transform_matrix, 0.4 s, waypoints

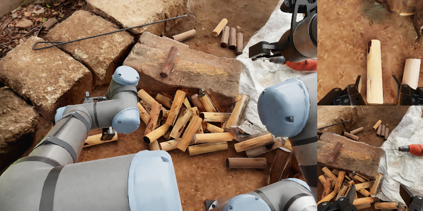R 377 -271 422, 47 0 -88, -1 -100 -1, 87. L 313 242 66, -20 40 -90, 96 27 -9, 61. Camera -35 36 903, 48 -1 -88, -1 -100 1
right matrix: 0.884 -0.014 0.467 0.377 -0.016 -1.000 0.001 -0.271 0.467 -0.009 -0.884 0.422; gripper: 0.087
left matrix: -0.208 0.958 -0.199 0.313 0.877 0.272 0.395 0.242 0.433 -0.092 -0.897 0.066; gripper: 0.061

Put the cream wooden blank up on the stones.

left matrix: -0.215 0.957 -0.196 0.303 0.875 0.278 0.396 0.261 0.433 -0.086 -0.897 0.020; gripper: 0.062
